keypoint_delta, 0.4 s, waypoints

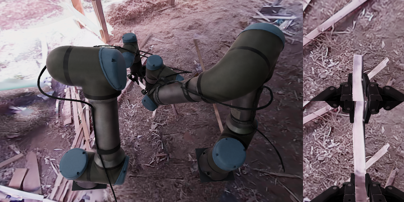R -19 920 587, -8 99 10, 80 0 60, 21. L -92 932 684, 11 98 -16, 84 0 55, 23. Camera 1114, -1 87 50, 100 2 0

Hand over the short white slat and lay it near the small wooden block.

R500500500517500513483500487 L492424512537499525464499476
